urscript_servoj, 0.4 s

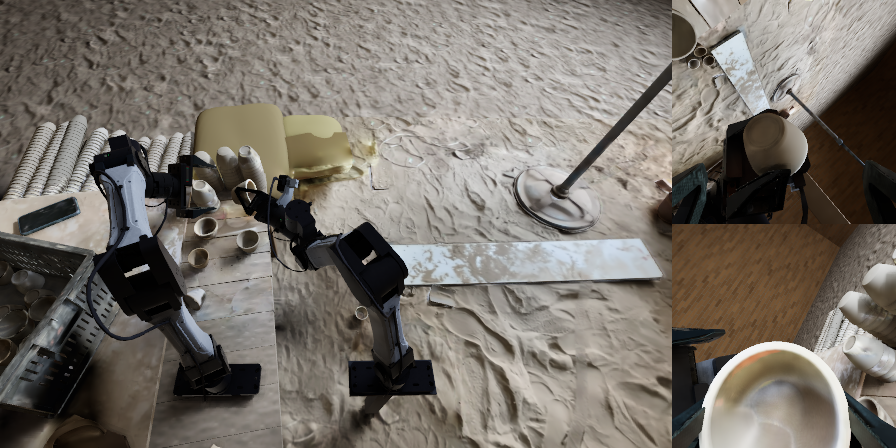R joints 38 111 56 62 -15 62, 399 153 721, 60 79 11, 46 -22 -86, 67. L joints 24 102 102 -77 53 -55, 386 233 761, 45 -67 -59, 77 -4 63, 97. Camera -187 -48 1427, 57 -3 -82, -2 -100 2
servoj([0.6560, 1.9447, 0.9704, 1.0887, -0.2633, 1.0755]) # right
rq_move(81) # right
servoj([0.4152, 1.7832, 1.7831, -1.3360, 0.9209, -0.9624]) # left
rq_move(4) # left

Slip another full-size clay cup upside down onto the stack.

servoj([0.6457, 1.9580, 0.9962, 1.1382, -0.2378, 1.0837]) # right
rq_move(88) # right
servoj([0.4048, 1.7822, 1.7525, -1.3750, 1.0627, -1.1144]) # left
rq_move(1) # left
